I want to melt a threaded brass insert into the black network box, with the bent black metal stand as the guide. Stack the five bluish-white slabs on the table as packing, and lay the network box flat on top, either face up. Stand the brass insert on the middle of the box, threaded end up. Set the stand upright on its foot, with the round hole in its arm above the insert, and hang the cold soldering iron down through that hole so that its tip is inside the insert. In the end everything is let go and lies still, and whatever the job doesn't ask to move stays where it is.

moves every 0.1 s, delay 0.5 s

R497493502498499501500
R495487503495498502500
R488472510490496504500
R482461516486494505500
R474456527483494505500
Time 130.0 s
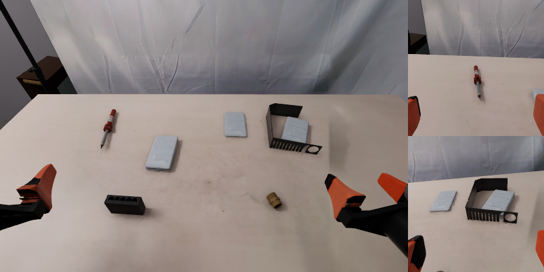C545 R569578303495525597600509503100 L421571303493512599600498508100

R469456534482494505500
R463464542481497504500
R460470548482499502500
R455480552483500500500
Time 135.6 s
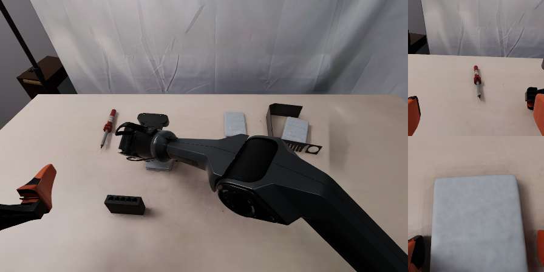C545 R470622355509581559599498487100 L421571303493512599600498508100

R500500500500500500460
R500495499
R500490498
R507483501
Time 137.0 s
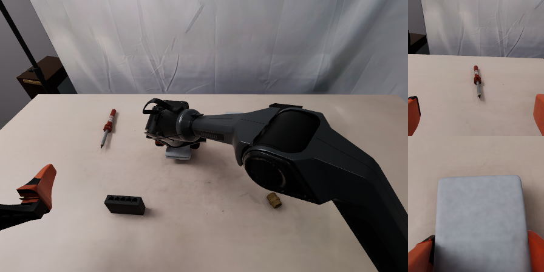C545 R486617363510581557599497487074 L421571303493512599600498508100

R555490534501497501490
R541491525
R528491518
R511491510501498502490
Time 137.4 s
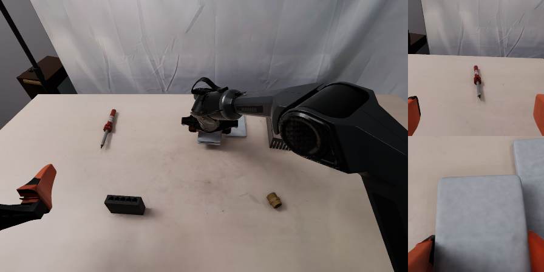C545 R509616377510581558599497488074 L421571303493512599600498508100

R499491506502498502490
R494491503502498502490
R493492502502499502490
R493492502502499502490
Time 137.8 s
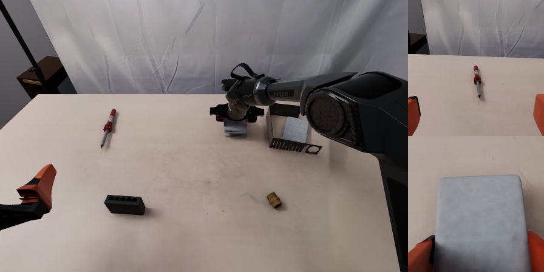C545 R529615387509582557599496490074 L421571303493512599600498508100

R493492502502499503490
R494493501
R496494501
R498495500
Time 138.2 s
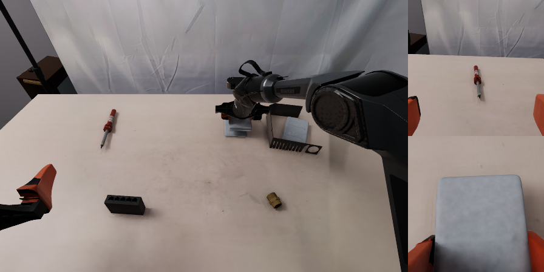C545 R531615389509582557599496491074 L421571303493512599600498508100

R499497500
hold
hold
hold
R500503500
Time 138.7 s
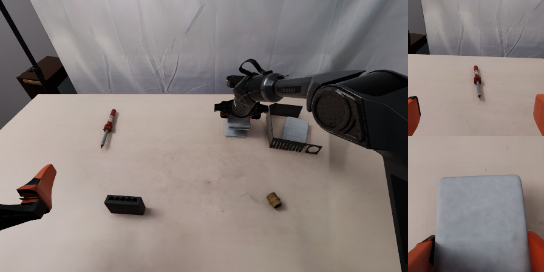C545 R530614389507581558600498491074 L421571303493512599600498508100

R500506500
R500512500
R500518499
R501522498
R502525497
R503522497
